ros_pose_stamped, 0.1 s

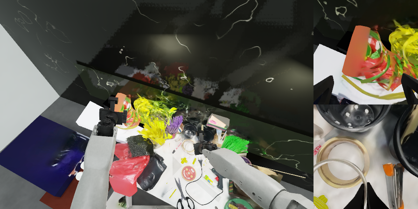R 501 -204 75, 41 6 -91, 16 -99 0, 4. L 601 285 344, 79 6 -61, -3 -99 -15, 89. Base. Camera 160 60 1056, 57 0 -82, 1 -100 0
right_pose: {position: {x: 0.5013, y: -0.2041, z: 0.0751}, orientation: {x: -0.974, y: -0.077, z: -0.212, w: 0.017}}
right_gripper: {position: 0.0036}
left_pose: {position: {x: 0.6012, y: 0.2851, z: 0.3437}, orientation: {x: -0.895, y: 0.048, z: -0.440, w: 0.059}}
left_gripper: {position: 0.0892}
base: {forward: 0.0000, left: 0.0000, turn_left: 0.000}

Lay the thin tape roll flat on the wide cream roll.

right_pose: {position: {x: 0.5187, y: -0.2027, z: 0.0624}, orientation: {x: -0.974, y: -0.077, z: -0.213, w: 0.018}}
right_gripper: {position: 0.0000}
